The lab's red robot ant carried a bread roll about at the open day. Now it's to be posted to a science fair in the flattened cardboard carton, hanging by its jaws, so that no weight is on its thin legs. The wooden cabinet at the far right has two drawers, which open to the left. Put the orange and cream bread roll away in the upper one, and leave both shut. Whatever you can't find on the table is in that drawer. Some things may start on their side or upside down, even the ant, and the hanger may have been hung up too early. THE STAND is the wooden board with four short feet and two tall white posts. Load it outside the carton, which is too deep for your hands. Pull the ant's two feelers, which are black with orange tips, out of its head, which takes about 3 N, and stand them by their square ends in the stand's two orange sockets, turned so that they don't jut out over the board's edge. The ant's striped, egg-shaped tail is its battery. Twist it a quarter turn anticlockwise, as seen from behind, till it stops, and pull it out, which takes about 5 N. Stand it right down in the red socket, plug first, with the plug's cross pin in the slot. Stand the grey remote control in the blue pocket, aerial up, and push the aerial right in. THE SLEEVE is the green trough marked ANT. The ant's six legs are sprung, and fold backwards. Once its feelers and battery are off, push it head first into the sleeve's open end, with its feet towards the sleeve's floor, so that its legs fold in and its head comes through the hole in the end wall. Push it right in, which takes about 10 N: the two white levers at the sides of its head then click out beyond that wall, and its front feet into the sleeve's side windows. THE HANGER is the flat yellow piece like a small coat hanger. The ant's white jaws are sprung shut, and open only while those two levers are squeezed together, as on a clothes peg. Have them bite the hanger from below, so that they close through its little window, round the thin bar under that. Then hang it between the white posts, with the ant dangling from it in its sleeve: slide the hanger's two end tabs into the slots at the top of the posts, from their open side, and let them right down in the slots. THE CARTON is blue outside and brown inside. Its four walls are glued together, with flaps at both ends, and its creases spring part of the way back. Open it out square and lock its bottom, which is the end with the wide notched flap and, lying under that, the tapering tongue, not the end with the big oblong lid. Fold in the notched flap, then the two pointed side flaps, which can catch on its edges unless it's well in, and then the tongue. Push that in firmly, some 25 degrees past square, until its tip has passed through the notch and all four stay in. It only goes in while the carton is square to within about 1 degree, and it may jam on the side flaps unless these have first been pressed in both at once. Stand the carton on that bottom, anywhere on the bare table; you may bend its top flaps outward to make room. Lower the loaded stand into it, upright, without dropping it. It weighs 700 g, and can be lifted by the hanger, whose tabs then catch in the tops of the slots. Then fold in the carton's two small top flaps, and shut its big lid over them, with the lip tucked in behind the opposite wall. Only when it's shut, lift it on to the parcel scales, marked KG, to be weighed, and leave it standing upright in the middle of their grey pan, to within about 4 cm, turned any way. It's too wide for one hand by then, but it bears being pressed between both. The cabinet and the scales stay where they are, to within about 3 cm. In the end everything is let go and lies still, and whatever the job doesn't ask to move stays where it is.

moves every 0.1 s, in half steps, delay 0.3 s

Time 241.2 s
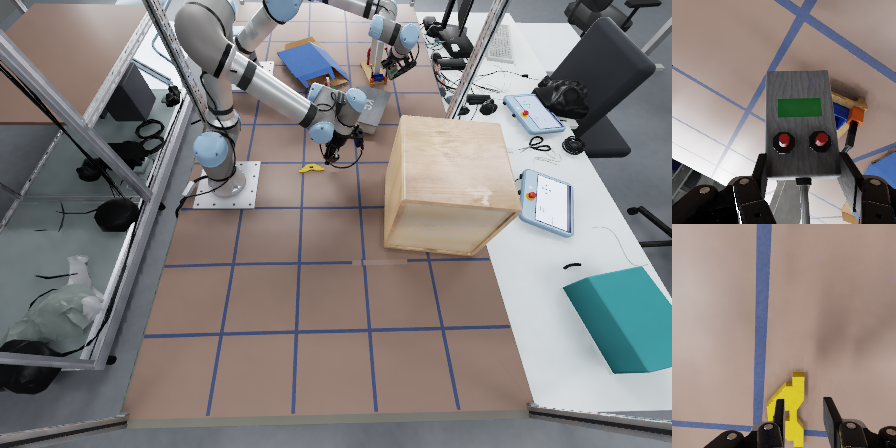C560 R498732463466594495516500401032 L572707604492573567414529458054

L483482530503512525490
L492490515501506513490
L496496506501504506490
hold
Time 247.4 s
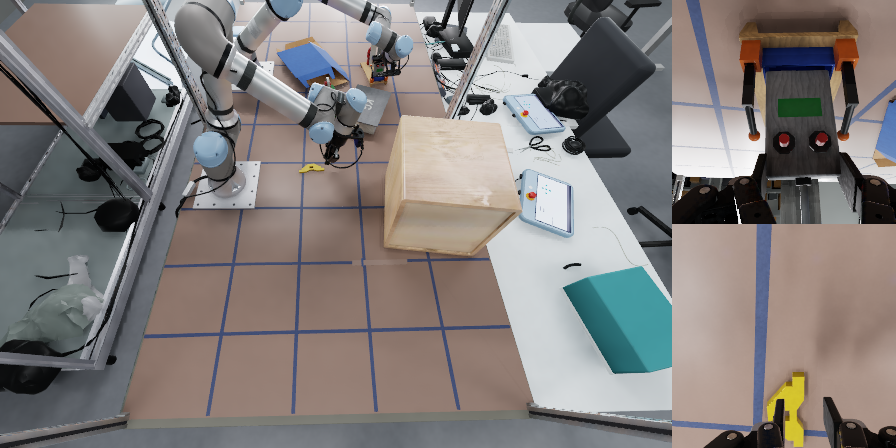C560 R498732463466594495516500401032 L562717621482565574403500476054

L500504500
hold
hold
L500504500
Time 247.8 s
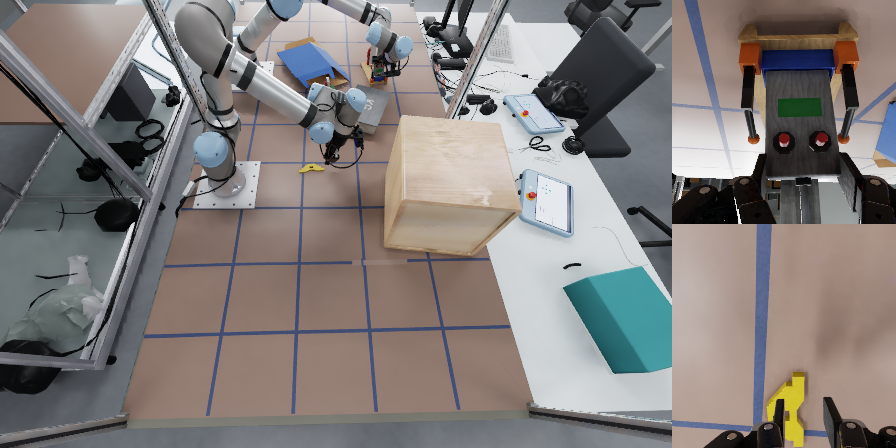C560 R498732463466594495516500401032 L562717621481565574403499476054

L500504500
L500506500
L500506500
L500506500
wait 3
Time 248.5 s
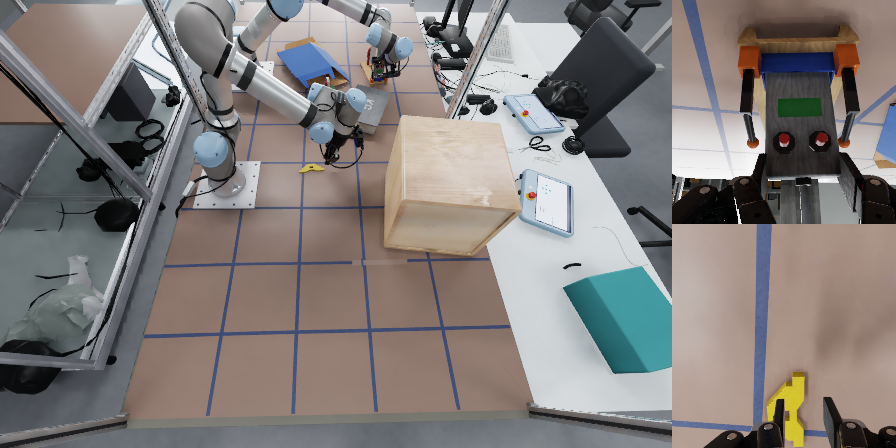C560 R498732463466594495516500401032 L562718621481565574403499476054

hold
L498502501
L498504501
L498506501
L500506500
L500506500
L500508500
L500508500
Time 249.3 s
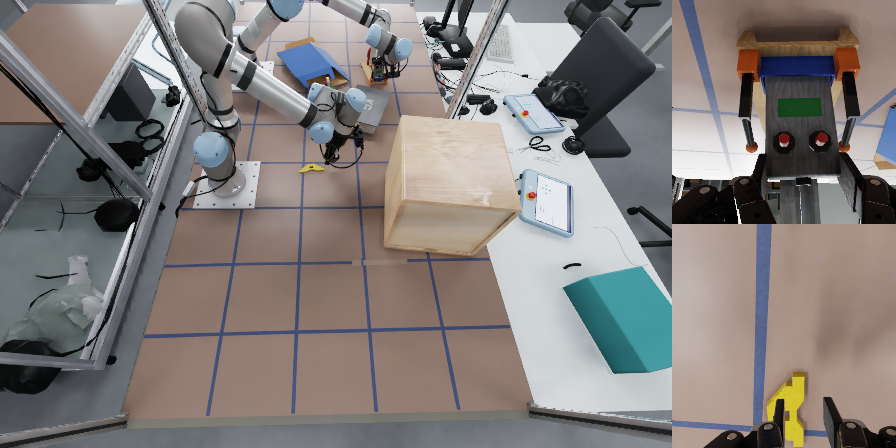C560 R498732463466594495516500401032 L562719621481565574403499476054

L500508500
L500508500
L500508500
L500508500
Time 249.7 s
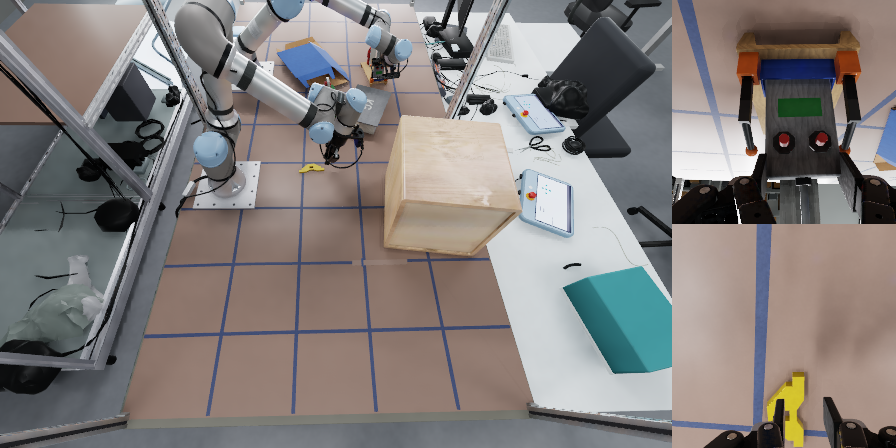C560 R498732463466594495516500401032 L562720621481565574403499476054

L500508500
L500508500
L500508500
L500506500
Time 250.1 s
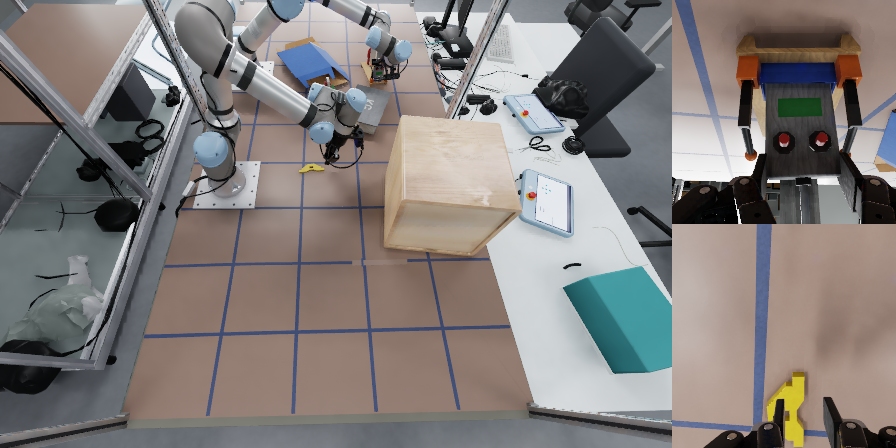C560 R498732463466594495516500401032 L562721621481565574403499476054

L500506500
L499504498
L499504498
L499504498
L499504498
L499504498
L499504498
L499504498
L500504500
L500504500
L500504500
L499504498
L499504498501498502519
L499504498501498502519
L497504499501498502519
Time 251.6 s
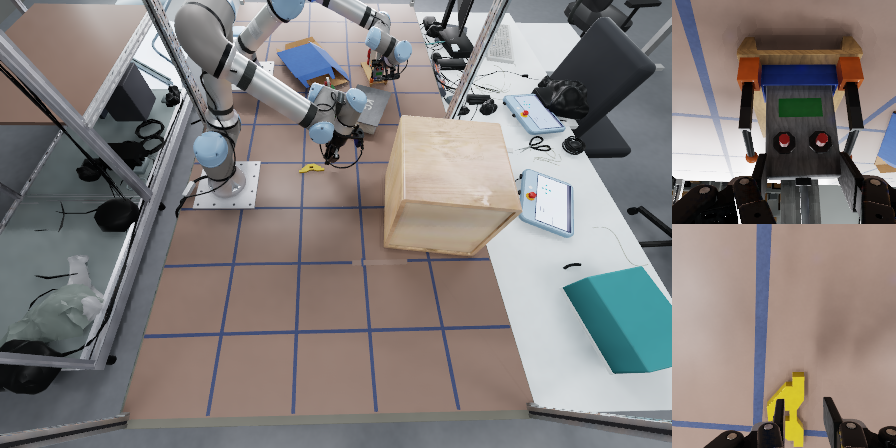C560 R498732463466594495516500401032 L563721621482565574403500476054

L497504499500498500519
L500502500500500500514
hold
hold
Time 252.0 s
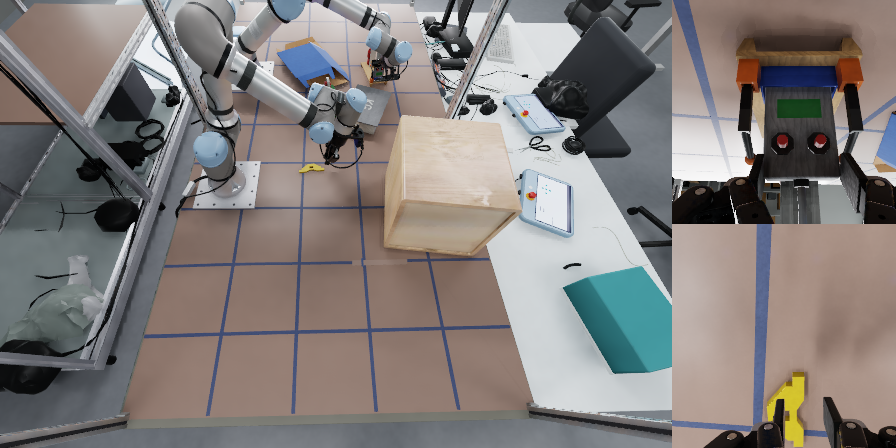C560 R498732463466594495516500401032 L562722621481564574403499476066

hold
hold
hold
hold
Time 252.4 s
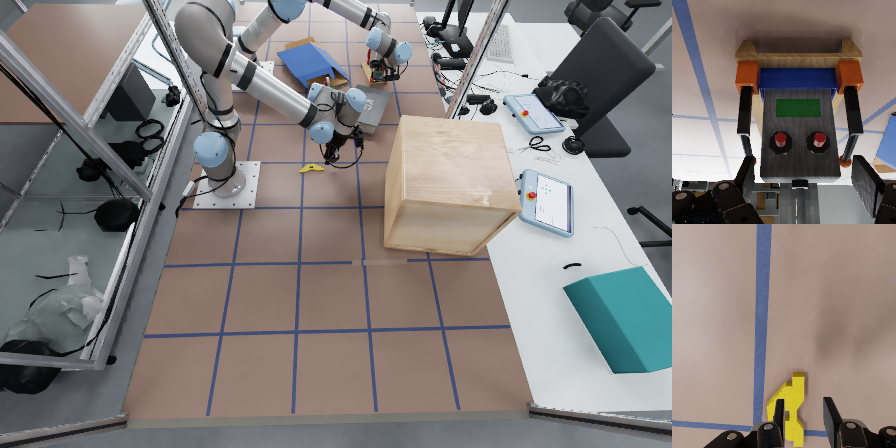C560 R498732463466594495516500401032 L562722621481564574403499476073

hold
L500490491
L503484483
L505476473
L509472467
L510470464
L509472463
L509472463
L509476467
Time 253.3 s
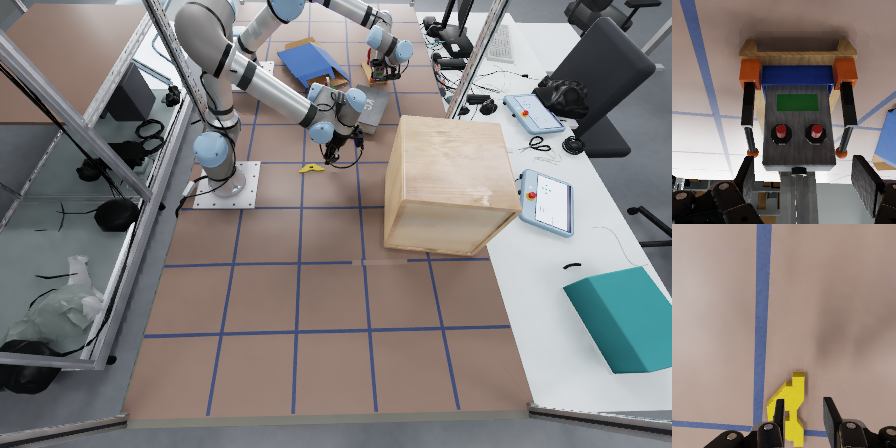C560 R498732463466594495516500401032 L563719618481564574403499476073

L506484475
L504492485
L502498490
L500502496
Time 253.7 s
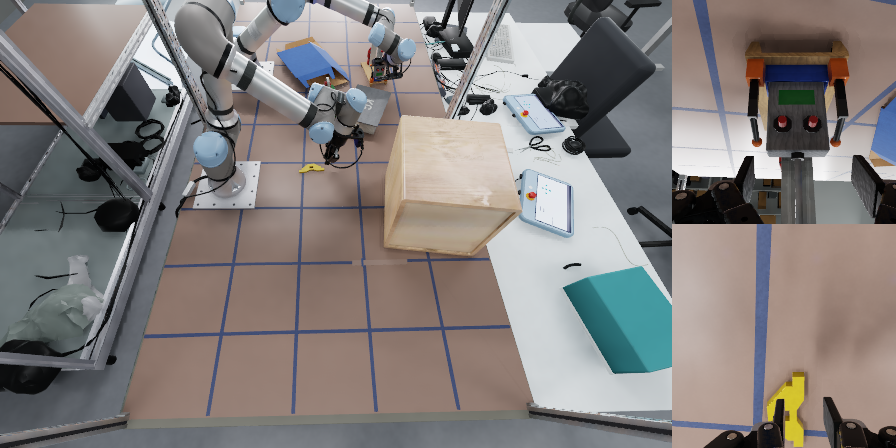C560 R498732463466594495516500401032 L564715614481564574403499476073

hold
hold
hold
hold
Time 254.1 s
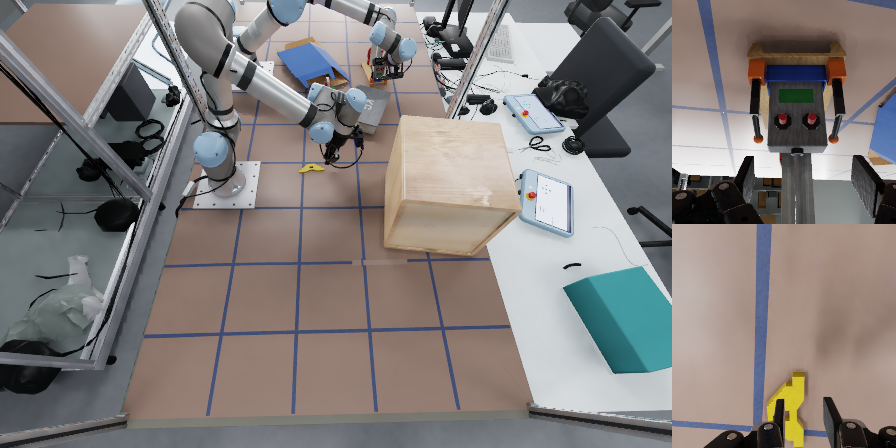C560 R498732463466594495516500401032 L565714613481564574403499476073

hold
hold
hold
hold
hold
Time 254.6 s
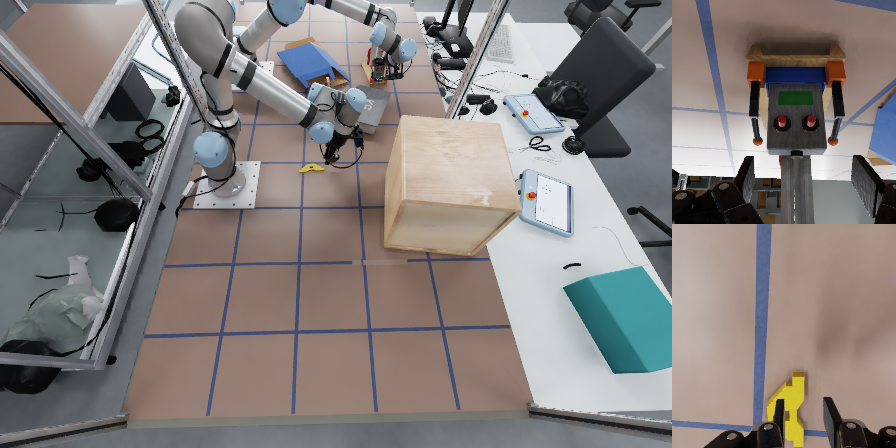C560 R498732463466594495516500401032 L564715612481564574403499476073

L500486500500500500460
L500474500500500500460
L500462500500500500460
L500454500
L500448500500500500460
L500446500500500500460
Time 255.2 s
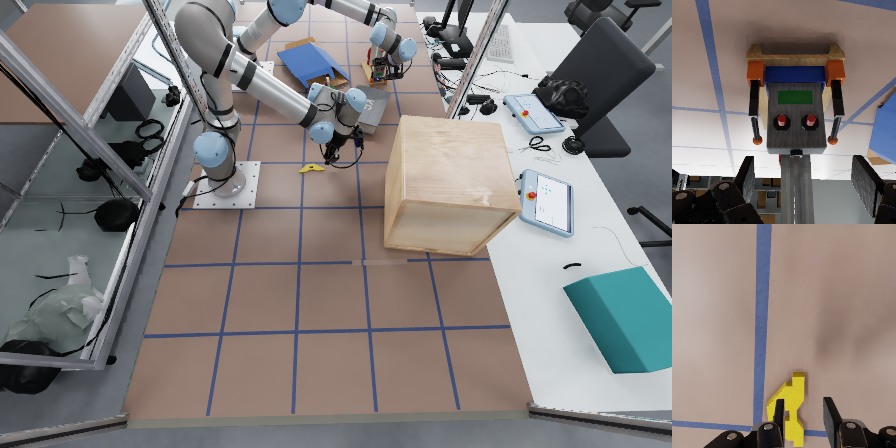C560 R498732463466594495516500401032 L564714612481564574403499476065

L501444502500500500468
L501452502499500498468
L500454504492500497481
L500454509485500496500
